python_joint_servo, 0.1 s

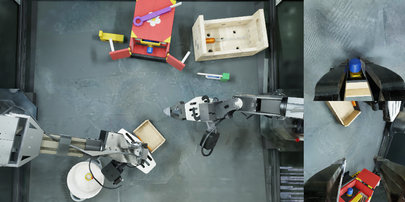R joints -11 -9 48 -104 -13 0, 30 -71 136, -8 74 -67, -13 66 74, 43. L joints -11 27 6 -2 59 126, -91 40 27, -3 6 -100, 72 69 2, 17. Camera 3 4 952, 7 -2 -100, 0 -100 2
right.servo_j([-0.187, -0.156, 0.844, -1.811, -0.220, -0.004])
right.gripper.move(0.043)
left.servo_j([-0.185, 0.477, 0.106, -0.043, 1.027, 2.196])
left.gripper.move(0.017)

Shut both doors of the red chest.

right.servo_j([-0.186, -0.160, 0.855, -1.796, -0.202, 0.090])
right.gripper.move(0.044)
left.servo_j([-0.175, 0.400, 0.100, -0.037, 1.084, 2.175])
left.gripper.move(0.000)
